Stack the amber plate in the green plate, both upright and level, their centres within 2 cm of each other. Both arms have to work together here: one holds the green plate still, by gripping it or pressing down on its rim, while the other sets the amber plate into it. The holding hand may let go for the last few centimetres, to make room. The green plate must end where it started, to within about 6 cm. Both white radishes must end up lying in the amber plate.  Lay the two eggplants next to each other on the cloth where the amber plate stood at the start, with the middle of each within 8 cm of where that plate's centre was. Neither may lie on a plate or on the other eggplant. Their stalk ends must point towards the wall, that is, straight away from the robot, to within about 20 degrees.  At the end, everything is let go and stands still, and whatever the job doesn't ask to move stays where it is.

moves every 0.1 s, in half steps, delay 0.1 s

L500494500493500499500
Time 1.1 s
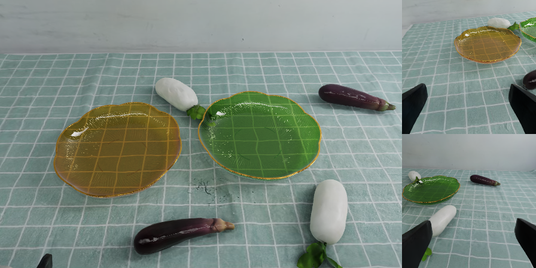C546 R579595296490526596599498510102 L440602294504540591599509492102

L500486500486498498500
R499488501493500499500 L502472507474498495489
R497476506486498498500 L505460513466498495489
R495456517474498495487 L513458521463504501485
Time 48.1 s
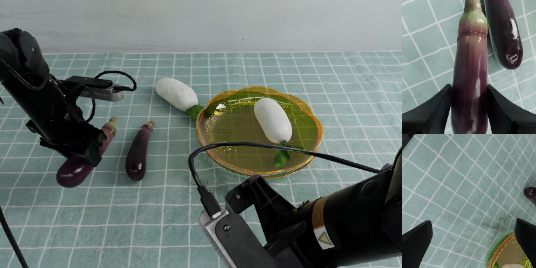C546 R515599292461589524445456571100 L449618346516598507593487467040

L513524562503452497490
L510542553503462497490
L507558545503472497490
L504558528503484500490
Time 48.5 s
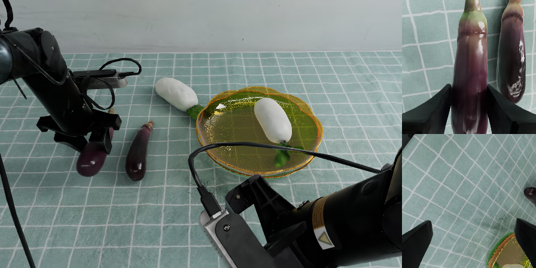C546 R515599292461589524445456571100 L451622354515598511599486490040

L502548518503492500490
L500528511
L499520504
L500516500500500500522
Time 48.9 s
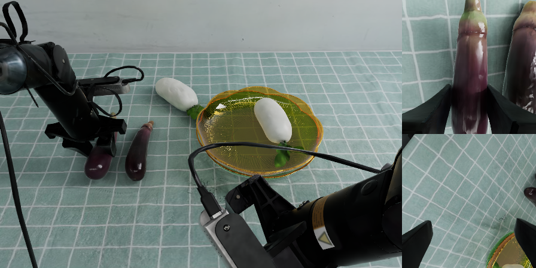C546 R515599292461589524445456571100 L452627357514598512599487494040

L500514500500500500522
L500514500500500500517
L500514500
L499496499
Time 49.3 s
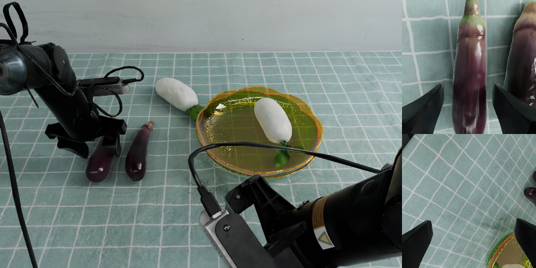C546 R515599292461589524445456571100 L452628358514598513599487494060

L497474497
L504442507501492499500
L510410518504486498500
L525414532511474497500
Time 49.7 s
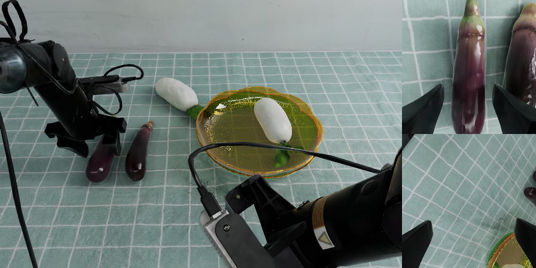C546 R515599292461589524445456571100 L452625358514598513599486496060

L537432540517464497500
L544456544518458495512
L547464550521456495512
L545466554524454492514
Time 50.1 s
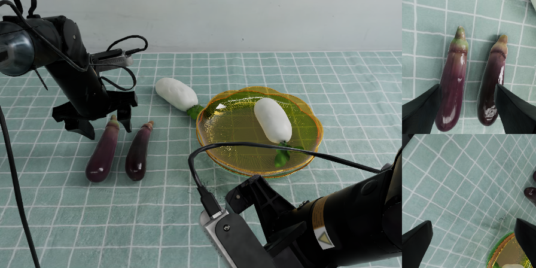C546 R515599292461589524445456571100 L458616363513597521598484514068

L546470557524454492508
L544474558524454489511
L546478557522456488508
L546480557524456487506
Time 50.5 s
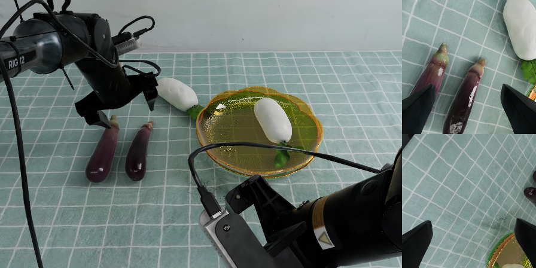C546 R515599292461589524445456571100 L466613371509593535591478536083

L546480557525458485500
L546480557526458484500
L546480557525458482500
L545480554525460479500
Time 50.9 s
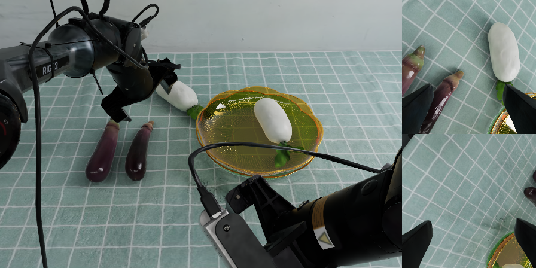C546 R515599292461589524445456571100 L474612379506588547578466553087

L541482550523466481500
L532484541519474485500
L527486536515482490500
L521488531511488494500
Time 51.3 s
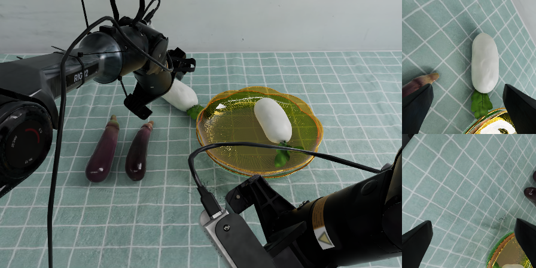C546 R515599292461589524445456571101 L481612386504582557563454562087

L518488528510492495500
L515488525508494497500
L513490521507494498500
L512490519506496497500
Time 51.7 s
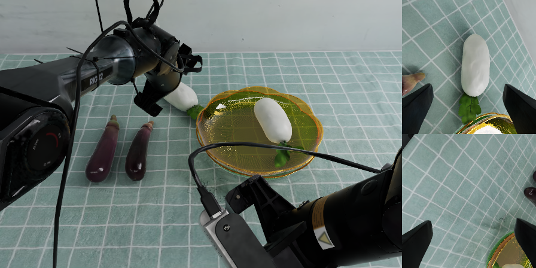C546 R515599292461589524445456571101 L484612390503580560559450563087

L512492517504496498500
L509492514504496498500
L505492510
L500492506
